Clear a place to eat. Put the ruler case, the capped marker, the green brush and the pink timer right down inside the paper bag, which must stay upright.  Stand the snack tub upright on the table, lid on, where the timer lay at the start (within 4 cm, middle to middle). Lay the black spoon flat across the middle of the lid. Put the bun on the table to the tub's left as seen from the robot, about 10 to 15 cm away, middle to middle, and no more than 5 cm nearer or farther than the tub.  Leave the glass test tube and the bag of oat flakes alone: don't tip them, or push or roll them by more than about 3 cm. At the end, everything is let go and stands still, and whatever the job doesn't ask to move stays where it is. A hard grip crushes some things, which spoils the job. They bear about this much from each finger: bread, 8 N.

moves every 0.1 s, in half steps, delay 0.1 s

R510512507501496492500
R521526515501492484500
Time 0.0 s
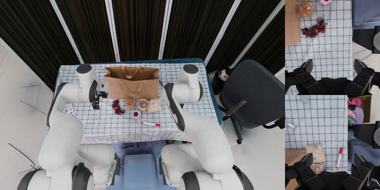C561 R553732362500600499501499400085e554646246 L428733361499600497500497400085e430646246

R538548527502484472495
R550568535500480464495
R540564529498484470495
R544570531498484468500
R552570536500482464500
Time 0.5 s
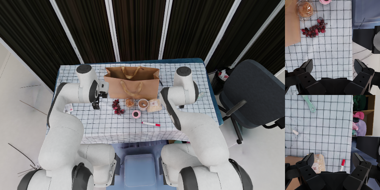C561 R559739367517599502511500401080e552644250 L428733361499600497500497400085e430646246

R546558531502486470500
R546564531502484468494
R550568535504482464494
R542556529504486470494
R542564529506486468500
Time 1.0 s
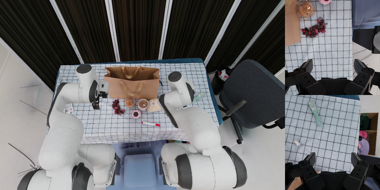C561 R568749374536593508523500403074e549641260 L428733361499600497500497400085e430646246

R548568533508484466500
R538558529508486472500
R538568529508486474494
R542572533508484470494
R534560528508486476494
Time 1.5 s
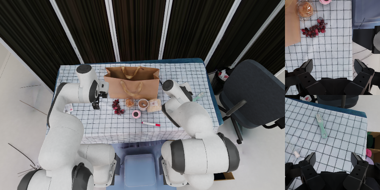C561 R576757380554582519533500406067e546639272 L428733361499600497500497400085e430646246

R534570530508486476500
R538572537510482475500
R530560534509486481500
R529568540509486481489
R537570549512484477489
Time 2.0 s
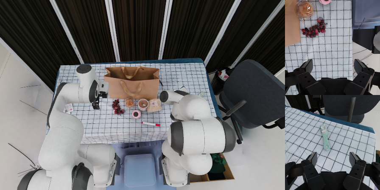C561 R583767384565570531543500410067e548639287 L428733361499600497500497400085e430646246

R533560542511486479489
R533570542511488481500
R533572544511488481500
R535570544513488481500
R526564538511490487500
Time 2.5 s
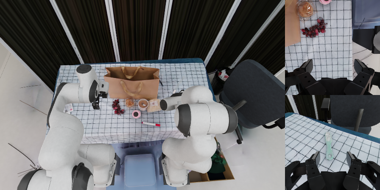C561 R591777390571556543552499415056e556641304 L428733361499600497500497400085e430646246

R520560531509492493500
R518552527506494494500
R520542523504496496500
R521538519
R519532517504498498500
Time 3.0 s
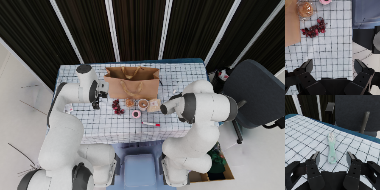C561 R593785393572551547555499417056e562646315 L428733361499600497500497400085e430646246

R517530515
R515530513504498498500
R515530513504498498500
R515530513
R513526511
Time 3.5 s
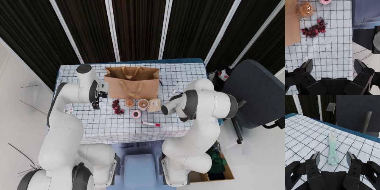C561 R595788395572550548556499417056e564648319 L428733361499600497500497400085e430646246

R509520509
R507516509
R508512507
R508510507
R508510505
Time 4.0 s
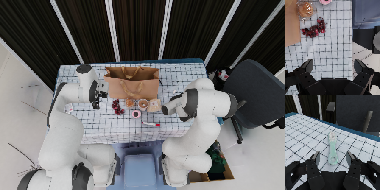C561 R596789395572550549556499417056e565649321 L428733361499600497500497400085e430646246

R506512504
R504510502
R502506502
hold
hold
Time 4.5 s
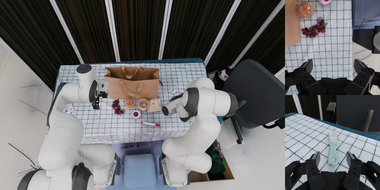C561 R596791396572549549556500417056e566650323 L428733361499600497500497400085e430646246

hold
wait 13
R508520503500496498500
R516540507500492498500
R518544505500494498500
R520560503
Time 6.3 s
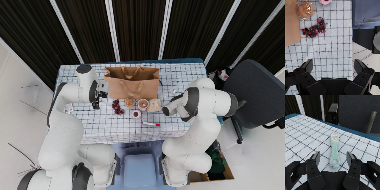C561 R598791397571548552560500420056e567651324 L428733361499600497500497400085e430646246

R518564507
R515564513
R515560517
R513554517
R511550515
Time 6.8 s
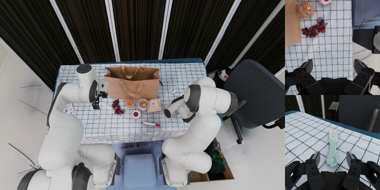C561 R600797398570548553560499420056e571655329 L428733361499600497500497400085e430646246

R509546513
R509544511
R509540509
R507538509
R506534506
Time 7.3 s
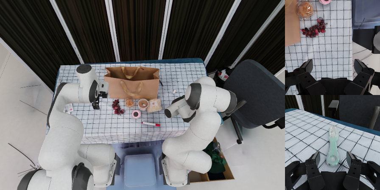C561 R601801399570548552560500420056e572658332 L428733361499600497500497400085e430646246

R506530506
R504526506
R504524506
R504522504
R504520504
R504520504
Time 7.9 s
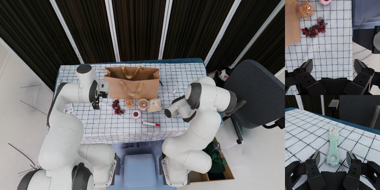C561 R602802399571548552560500420056e573659333 L428733361499600497500497400085e430646246

R502516504
R502510502500500502460
R500506502500500502460
R500504502500500500460
R500504500500500500461
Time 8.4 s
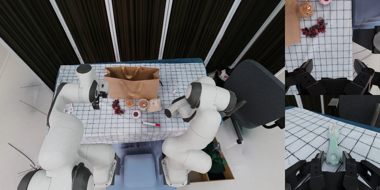C561 R602803399571548552559500420028e574660334 L428733361499600497500497400085e430646246

R500502500500500500472
R500502500500500500472
R500502500500500500472
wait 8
R496466500
R492430499498498502490
R476386502496496504490
R460344501494494506490
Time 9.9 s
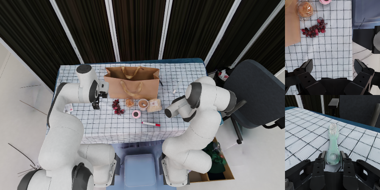C561 R601802401569550552560501420028e572658331 L428733361499600497500497400085e430646246

R466358494496496504490
R449348487494492504490
R433352475492490505490
R417350476487488509490
R407340480487486509490
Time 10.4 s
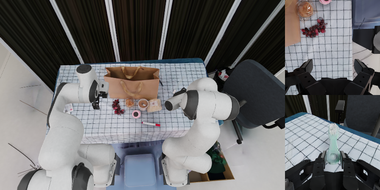C561 R592780404563557553564501423028e563646314 L428733361499600497500497400085e430646246

R431374479492490503490
R427374479494488504490
R421380477492488505490
R405372480487486509490
R397356485487484511490
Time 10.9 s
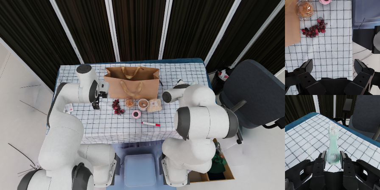C561 R578760405555565552569500428028e552639293 L428733361499600497500497400085e430646246

R391350485489480511490
R419386481496484506490
R421392477496484506490
R415398476491484509490
R403388481487482513490
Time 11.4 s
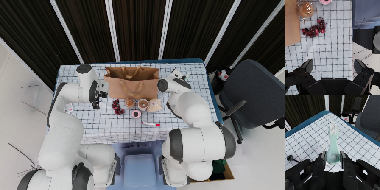C561 R562739407546573551575499434028e546638276 L428733361499600497500497400085e430646246

R391374489485480513490
R382366492485478513490
R378368496483476515490
R376374498483476517490
R374382500479474517490
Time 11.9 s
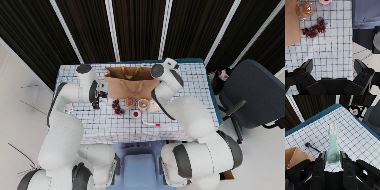C561 R542719408534582547582498443028e549639269 L428733361499600497500497400085e430646246

R370388499477474518490
R363396505475472518490
R355404510473470520490
R363422515473472518490
R373436515475474516490
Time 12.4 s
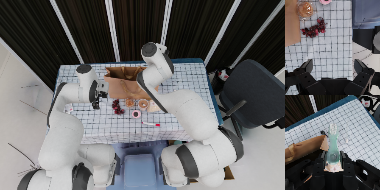C561 R520700408521590537590498455028e551638273 L428733361499600497500497400085e430646246

R383446514475476516490
R407460508481480513490
R406458504481478513490
R398456499481478513490
R386450494477476514490
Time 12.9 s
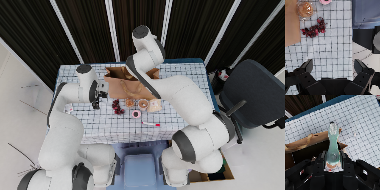C561 R506695412514595527593497464028e548638286 L428733361499600497500497400085e430646246

R400454493483478515490
R396456497481476515490
R392460497479474515490
R382460496475474514490
R396462495481476513490
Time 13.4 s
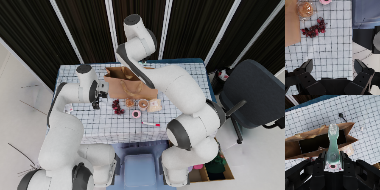C561 R492692413508598515596496473028e544641299 L428733361499600497500497400085e430646246

R390466497479476513490
R386470496477474514490
R382470494475472514490
R392468495479476515490
R402470495481478515490
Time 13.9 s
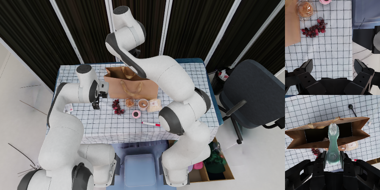C561 R477692415506600502598494483028e537647314 L428733361499600497500497400085e430646246

R412472492485478515490
R421470489487480515490
R429468485487480515490
R435464482489482513490
R441464482491482513490
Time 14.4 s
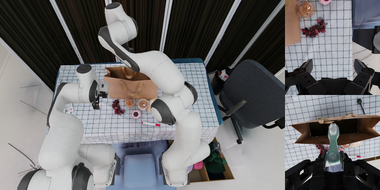C561 R468693417505600494599494489028e531655325 L428733361499600497500497400085e430646246

R445464482493484514490
R449464483493484514490
R451464481495484514490
R453464481495484514490
R459462481497486512490
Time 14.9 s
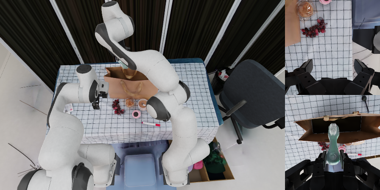C561 R464694417504599490600495492028e526661331 L428733361499600497500497400085e430646246

R463462479497486512490
R469462480499488512490
R473460480501488512490
R475460478501488510490
R476460476501488510490
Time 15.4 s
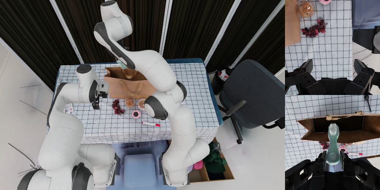C561 R462694417503599489600496493028e524664333 L428733361499600497500497400085e430646246

R480464477499490510490
R485476481499494508490
R495486488
R503496492
R504502496
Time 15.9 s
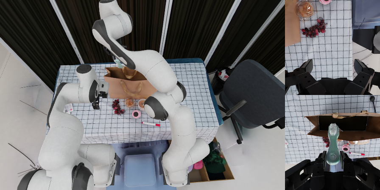C561 R459689415499599490600501497028e524663332 L428733361499600497500497400085e430646246

R504506498
R506506498
R506504500
R504502500
R502498502
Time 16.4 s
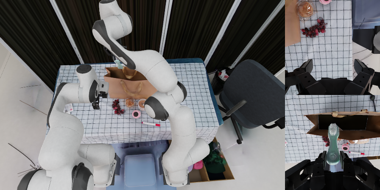C561 R459689414500599489600500497028e524663332 L428733361499600497500497400085e430646246

R500498504
R498498504
R498500504
R498502502
hold
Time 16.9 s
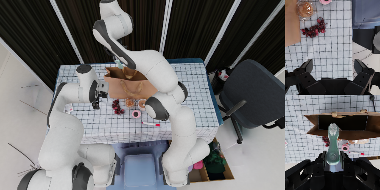C561 R459689414499599489600500497028e525662331 L428733361499600497500497400085e430646246

hold
hold
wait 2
R500528502
R500558502
R502562500
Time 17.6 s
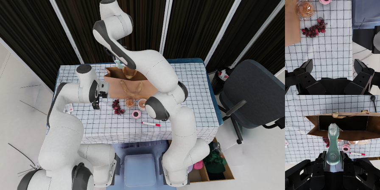C561 R458692415498599490600501497028e526661331 L428733361499600497500497400085e430646246

R508576497
R508582497
R508580497
R506586496
R506588498
